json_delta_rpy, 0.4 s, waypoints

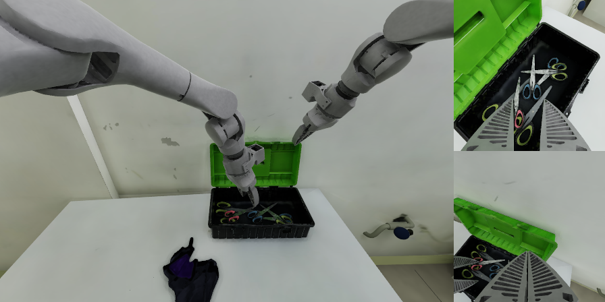R 642 -229 315, 48 21 -85, 42 -91 1, 0. L 542 -57 134, 21 -25 -95, -80 -60 -2, 53. Base. Camera 46 26 626, 86 0 -50, -1 -100 -1

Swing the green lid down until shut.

{"right": {"position": {"x": 8.8, "y": 22.7, "z": 0.4}, "rotation": {"roll": 0.0, "pitch": 0.0, "yaw": 0.1}}, "left": {"position": {"x": -8.5, "y": 18.4, "z": 9.4}, "rotation": {"roll": -3.9, "pitch": -3.1, "yaw": 2.6}, "grip": 0.40}}
